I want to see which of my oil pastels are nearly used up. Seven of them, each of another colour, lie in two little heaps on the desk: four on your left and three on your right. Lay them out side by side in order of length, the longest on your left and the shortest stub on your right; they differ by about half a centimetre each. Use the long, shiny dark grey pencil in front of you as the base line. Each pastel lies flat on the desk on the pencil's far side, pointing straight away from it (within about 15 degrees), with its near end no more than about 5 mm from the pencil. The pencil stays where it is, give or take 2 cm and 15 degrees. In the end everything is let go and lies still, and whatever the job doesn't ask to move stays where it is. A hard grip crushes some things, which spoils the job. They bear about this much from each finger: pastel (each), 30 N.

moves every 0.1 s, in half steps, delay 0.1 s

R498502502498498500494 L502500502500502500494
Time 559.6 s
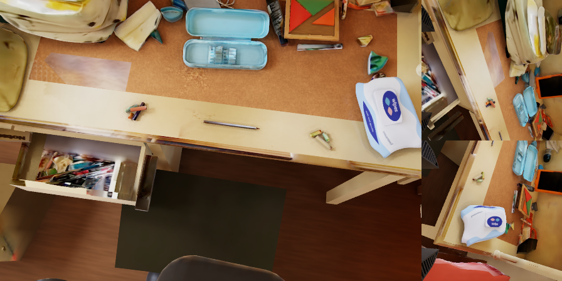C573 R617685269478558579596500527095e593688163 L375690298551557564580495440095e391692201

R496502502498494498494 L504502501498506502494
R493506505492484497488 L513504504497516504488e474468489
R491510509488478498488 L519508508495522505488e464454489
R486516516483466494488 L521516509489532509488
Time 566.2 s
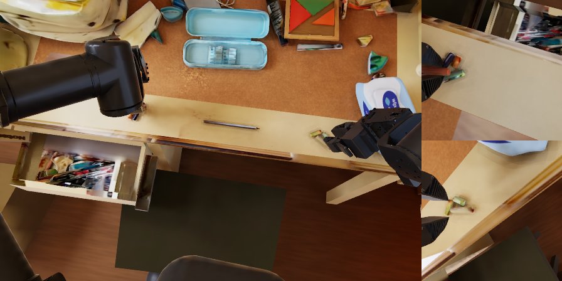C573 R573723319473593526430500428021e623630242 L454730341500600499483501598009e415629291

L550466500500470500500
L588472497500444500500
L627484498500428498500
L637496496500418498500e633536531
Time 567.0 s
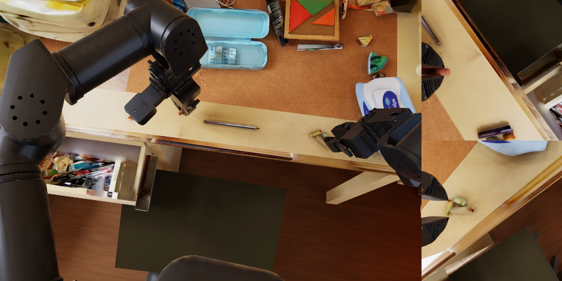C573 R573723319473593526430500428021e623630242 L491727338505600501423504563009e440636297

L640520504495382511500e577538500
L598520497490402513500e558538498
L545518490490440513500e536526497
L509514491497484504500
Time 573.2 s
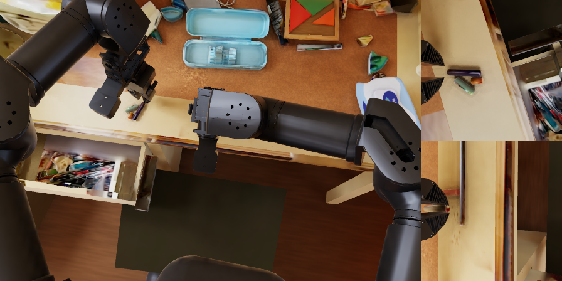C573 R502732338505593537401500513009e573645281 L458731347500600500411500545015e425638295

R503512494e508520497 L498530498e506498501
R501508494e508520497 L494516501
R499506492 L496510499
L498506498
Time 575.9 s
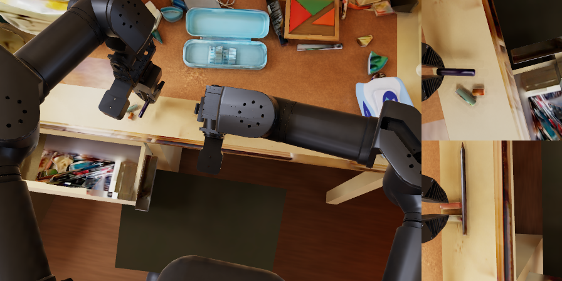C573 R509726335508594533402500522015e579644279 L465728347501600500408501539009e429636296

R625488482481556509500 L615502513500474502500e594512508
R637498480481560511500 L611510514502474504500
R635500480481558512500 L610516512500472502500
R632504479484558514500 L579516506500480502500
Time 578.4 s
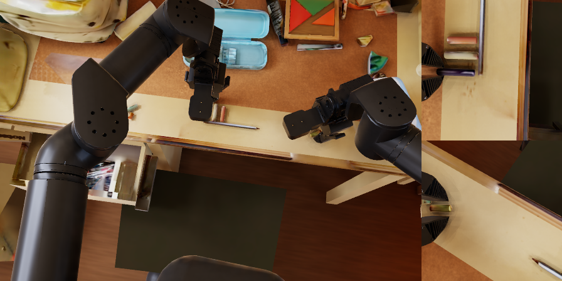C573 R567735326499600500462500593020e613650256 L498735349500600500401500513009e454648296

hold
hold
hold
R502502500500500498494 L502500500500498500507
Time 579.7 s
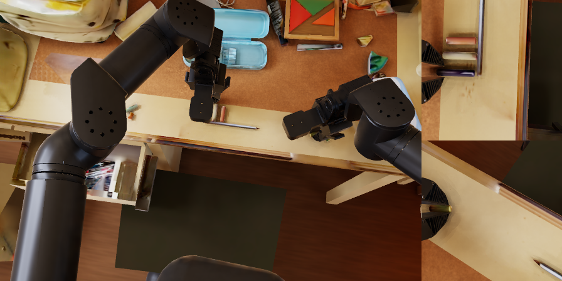C573 R567735325500600500462500593009e613650256 L498735349500600500401500512014e453647296

R494472503500496500500 L494470501500502500500
R488464504500492500500 L488460500500506500500
R440464516500462502500 L443460495500532500500
R394470526500436502500 L402466491500556500500
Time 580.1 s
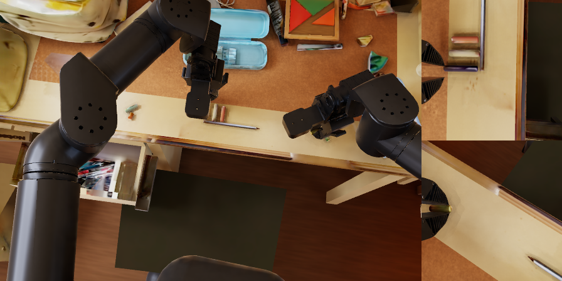C573 R564730326500600500455500589009e611649258 L495729348500600500402500519014e450644297

R371486533502420500500 L374478492500566500500
R369500535502416498500 L373488486500572498500
R369510535500416500500 L366496481498580498500e375462484
R374512539502420500500 L348496481500588500500e355448470
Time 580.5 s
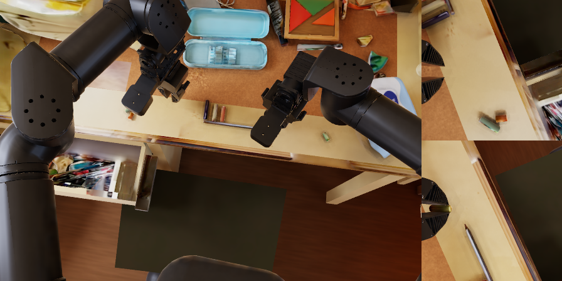C573 R533728332499600499409499541009e592648273 L471727347501600500420500560014e434636296

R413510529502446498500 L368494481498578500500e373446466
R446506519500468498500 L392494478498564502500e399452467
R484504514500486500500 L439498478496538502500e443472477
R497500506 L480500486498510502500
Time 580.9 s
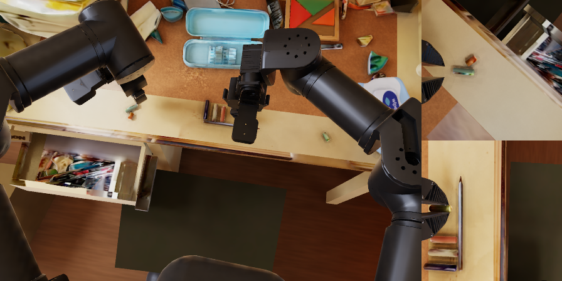C573 R519730335500600499401500513009e573648280 L454726345501600500446500584014e419630292

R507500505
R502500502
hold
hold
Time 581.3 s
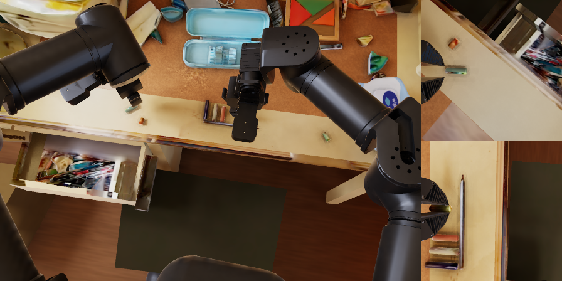C573 R519730336499600499401500512009e572648281 L452726344500600500448500586014e417629292

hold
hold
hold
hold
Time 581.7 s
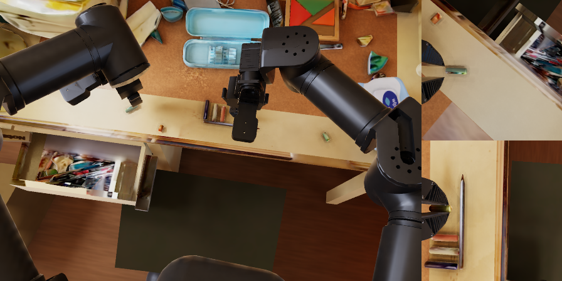C573 R519730336499600499401500512009e572648281 L452726344500600500448500586014e417629292

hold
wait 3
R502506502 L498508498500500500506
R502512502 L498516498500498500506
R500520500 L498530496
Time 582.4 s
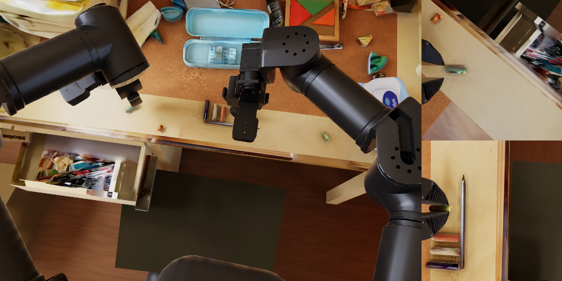C573 R520730336499600500401499512009e572649281 L452727344500600500448500585017e417629292

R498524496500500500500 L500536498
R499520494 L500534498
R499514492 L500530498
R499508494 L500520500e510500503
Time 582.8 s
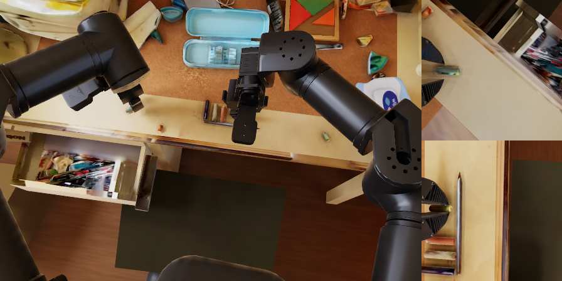C573 R520734336500600500401499513009e572650281 L452733344500600500447500585020e417632292

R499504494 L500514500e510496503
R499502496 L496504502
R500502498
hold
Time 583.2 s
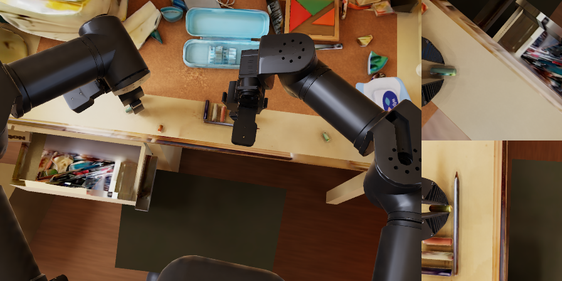C573 R520735335499600500401499513009e572650280 L452735344501600500447500585020e418632292

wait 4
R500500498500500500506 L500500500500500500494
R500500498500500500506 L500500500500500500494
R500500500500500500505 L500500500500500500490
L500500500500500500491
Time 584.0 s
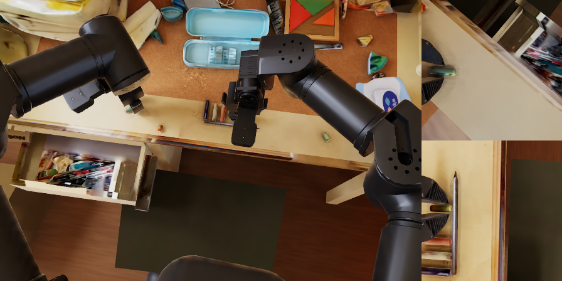C573 R519735335499600500401499513014e572651280 L452735344500600500447500585013e418632292

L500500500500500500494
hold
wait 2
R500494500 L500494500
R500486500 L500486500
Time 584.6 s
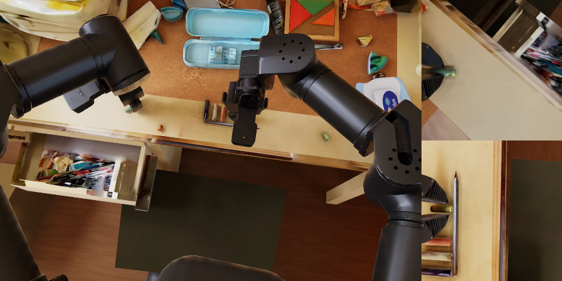C573 R520735335500600500401500513015e573650280 L452735344500600500447500585009e418632292

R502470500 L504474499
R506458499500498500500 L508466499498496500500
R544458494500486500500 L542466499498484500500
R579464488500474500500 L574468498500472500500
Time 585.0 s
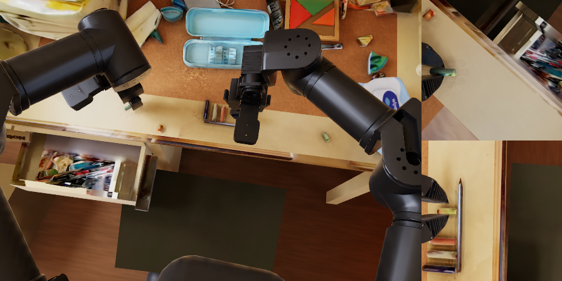C573 R523728334500600499400500507015e577647280 L454729344499600499442500582009e422630293

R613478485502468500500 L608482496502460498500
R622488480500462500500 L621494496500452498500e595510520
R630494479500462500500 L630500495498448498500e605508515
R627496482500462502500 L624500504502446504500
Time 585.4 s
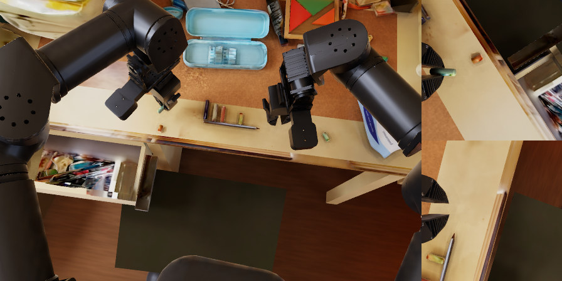C573 R545726330501600500401500483015e586644276 L476727341501600499423502564009e435632296

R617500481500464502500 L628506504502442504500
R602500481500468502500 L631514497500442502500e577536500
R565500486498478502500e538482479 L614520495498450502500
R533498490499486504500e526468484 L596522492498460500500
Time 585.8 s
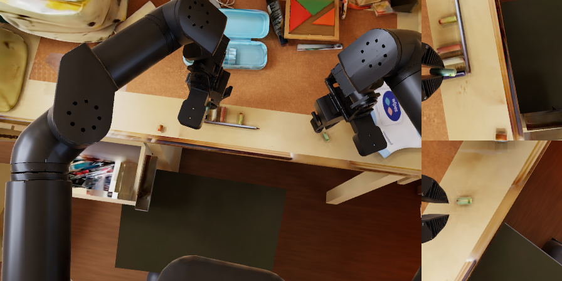C573 R569727326500600500408500460015e596644272 L502727342501600500404500530009e451636297

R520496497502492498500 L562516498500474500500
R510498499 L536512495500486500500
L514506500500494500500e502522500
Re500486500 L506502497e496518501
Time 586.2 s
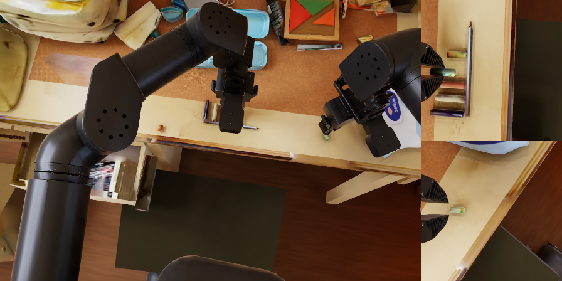C573 R573726326500600500410500456015e599641270 L514730341500600501401499513009e458640296

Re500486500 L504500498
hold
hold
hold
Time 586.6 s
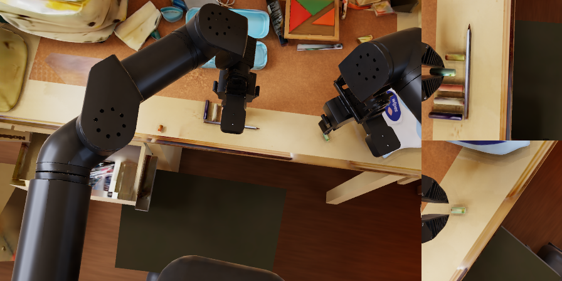C573 R573726326500600500410500456015e599640270 L515730341500600500401500513009e457642296

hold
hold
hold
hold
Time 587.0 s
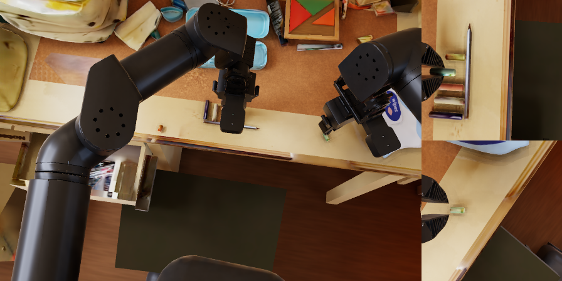C573 R573726326500600500410500456015e599639270 L514730341500600500401500513009e457642296

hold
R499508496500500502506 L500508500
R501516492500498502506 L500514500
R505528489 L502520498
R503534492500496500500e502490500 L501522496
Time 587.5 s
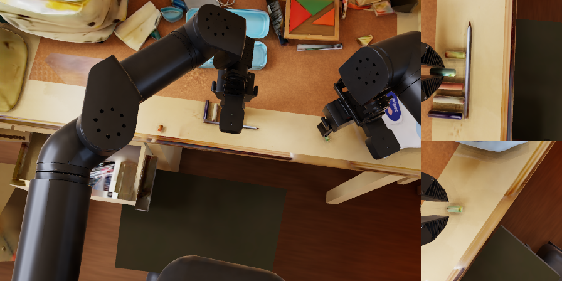C573 R573729325499600500411500455020e600640269 L514732341500600500401500513009e457644296

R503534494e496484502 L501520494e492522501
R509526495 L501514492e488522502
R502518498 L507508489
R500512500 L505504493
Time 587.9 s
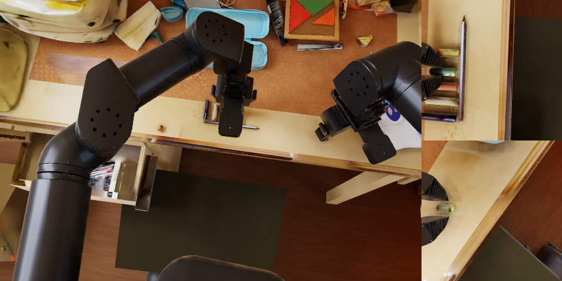C573 R573734324499600500411499454020e600639269 L513735340500600500401500513009e456647296

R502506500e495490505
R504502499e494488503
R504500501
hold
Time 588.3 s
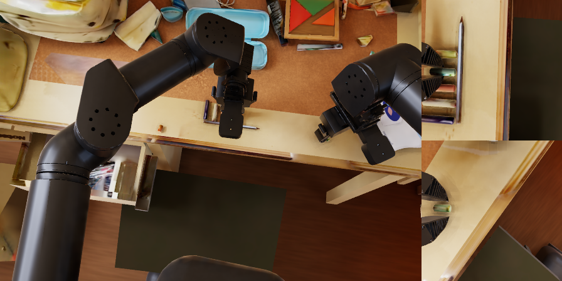C573 R573735324499600500411499454020e600638269 L514735340500600500401500513009e456647296

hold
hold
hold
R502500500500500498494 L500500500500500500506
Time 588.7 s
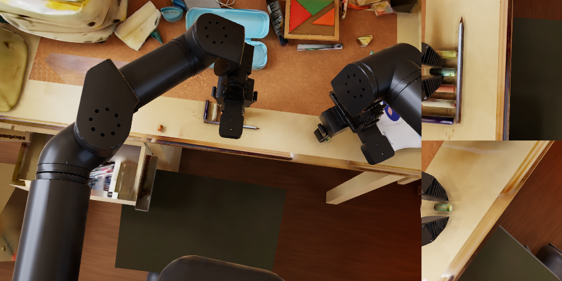C573 R573735324499600500411499454020e599638269 L514735340500600500401500513009e456647296

R500500500500500498494 L500500500500500500506
R500498500500500500490 L500500500500500500505
R502498500500500500492
R502500500500500500495
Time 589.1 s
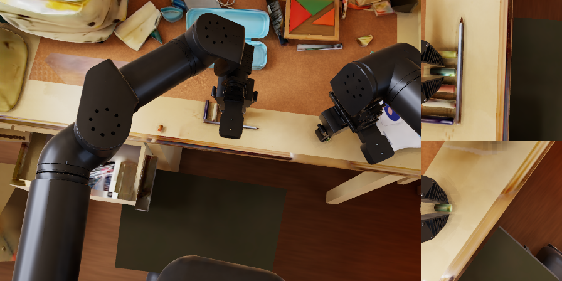C573 R573735324500600500411500454011e599638270 L514735340500600500401500513014e456647296

hold
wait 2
R500494498 L500492500
R500486498 L500486500
R492474503500502500500 L494470501
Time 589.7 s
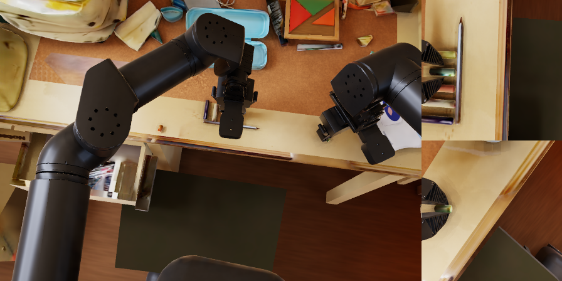C573 R573735324500600500411500454009e599637270 L514735340500600500401500513014e455646296

R485464506500506500500 L488458500
R440464518500522500500e463470523 L446458491504506499500
R399470529502538500500e438474534 L407464482506512499500e371470503
R378488540502546498500 L376476476508514499500e352478491
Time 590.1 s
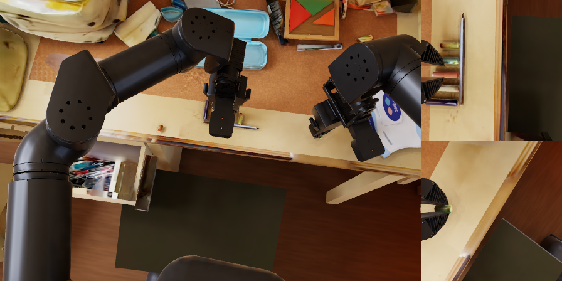C573 R560727326499600499405499468009e592634273 L502727338500600502401499517014e440641296

R374504539500550498500 L377488468506516497500
R371514535500548498500 L379496467506516497500
R375518532500548498500 L377500470506514497500
R410514522500534500500 L410502475504510499500
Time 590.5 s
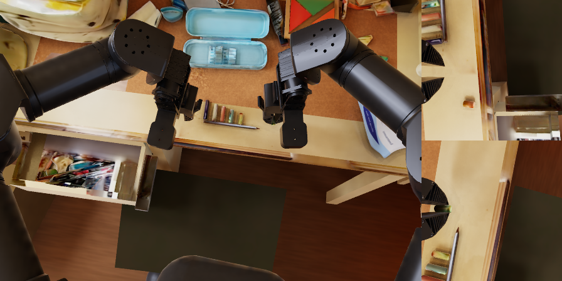C573 R536728333499600500400499500009e580634279 L480726333502600507403501526014e417638293

R443510513500520500500 L443500483502506500500
R475504509500510500500 L479500491
R488500504 L490500499
hold
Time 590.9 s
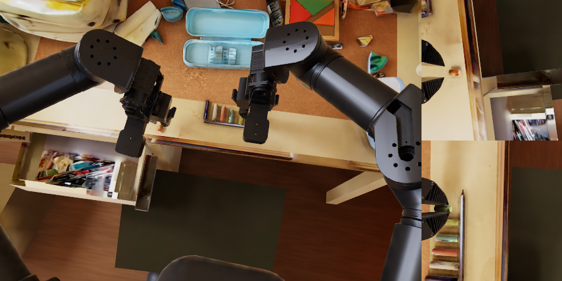C573 R525730335500600500401500512009e573637281 L469726331503600508404501529014e406638288

hold
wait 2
R498506500 L498508498500500500506
R498512500 L498516496500498500506
R498518498 L495528495
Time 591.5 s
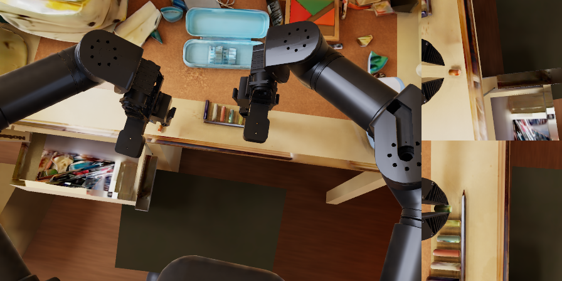C573 R525730336499600500401499513009e573637281 L469727331503600509404501529017e406638288

R500522498502502498500 L493536495500496500500
R500520498 L495534495
R499514494e510522499 L498530496
R501508496e512522496 L498520498
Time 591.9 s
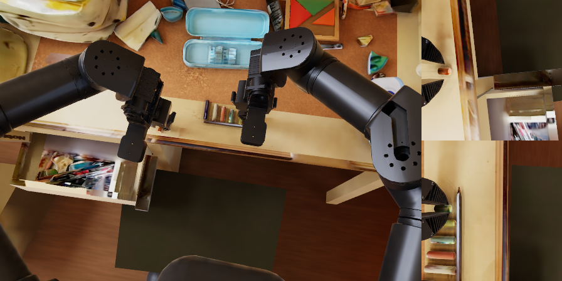C573 R525734335501600501401501513009e573639281 L469734330503600509404501528020e406641288

R495504495 L498512498
R496500499 L500506500
hold
hold
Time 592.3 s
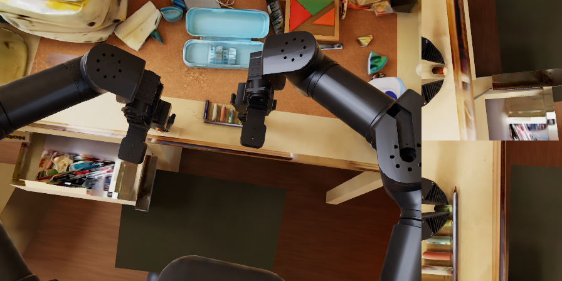C573 R525735334500600500401500514009e574641281 L468735330503600509404501528020e406641288

hold
R502502502500500500507 L500502500500500500494
R502502502500500500507 L500502500500500500494
R500500500500500500505 L500500500500500500490
L500500500500500500491
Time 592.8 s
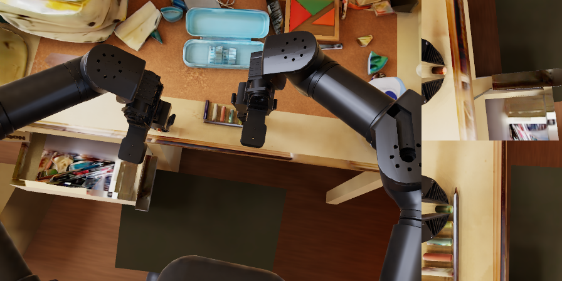C573 R525735335500600500401500514014e574642281 L468735330503600509404501528015e406642288

L500500500500500500494
hold
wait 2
R500490500 L500492500
R500482500 L500486500
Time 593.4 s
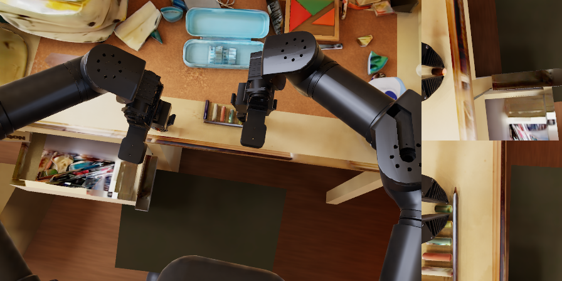C573 R525735335500600500401500514015e574641281 L468735330503600509404501528009e406641288

R506460499 L504472501
R512442496 L506464501
R558432484 L539464505500498500500
R603432470 L571468507500496500500
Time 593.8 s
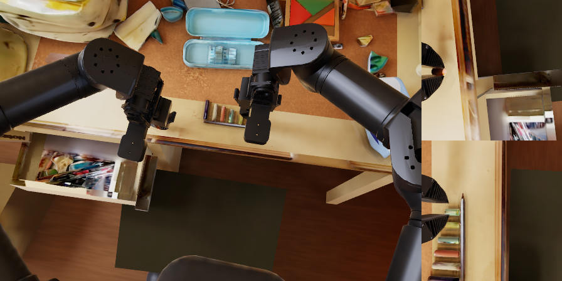C573 R528726334500600500401500514015e579637279 L470730330503600508404500527009e408640288

R635442464e614470445 L606478510502494498500
R638454460e605480438 L619488513502492498500
R636472460 L628498510500492498500
R632484461 L629500512500492498500
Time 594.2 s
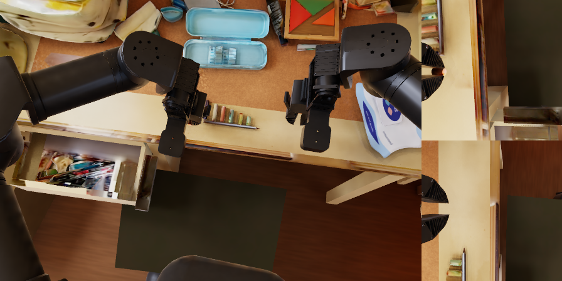C573 R555715327500600500401500514015e599630269 L492727332503600508402501522009e422639294

R597496469 L627504512500492498500
R562500482 L627506512500492498500
R525500491 L612510510500492498500
R510500497 L598512507500492498500
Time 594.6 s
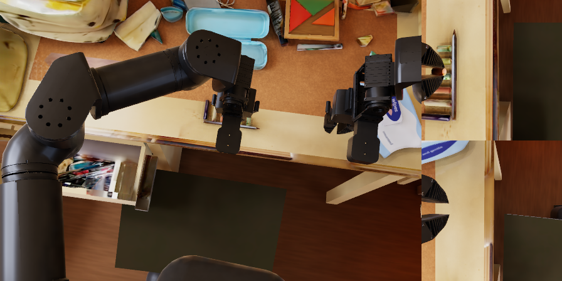C573 R572714321500600500401500514015e609630260 L518728334504600508401503517009e444642297

L562510508500494498500
L537504505
L515500504
L508498497e504512499
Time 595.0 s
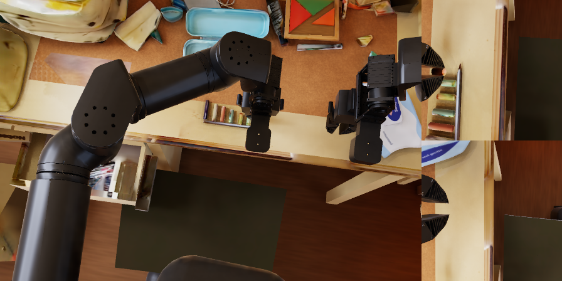C573 R573714321500600500401500514015e610630260 L530730335504600509401503513009e457646296

Le498510500
hold
hold
hold
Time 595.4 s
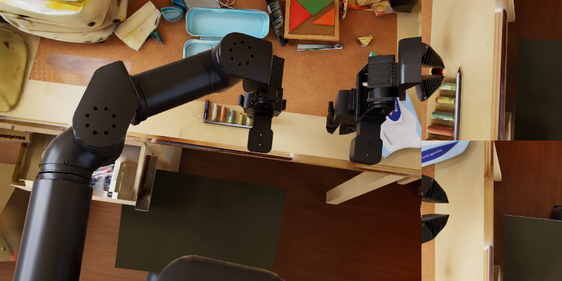C573 R573714321500600500401500514015e610630260 L530730335505600509401504513009e457647296

L498506500
L500512500
L500520498
L500524498
L499520494
L499514494
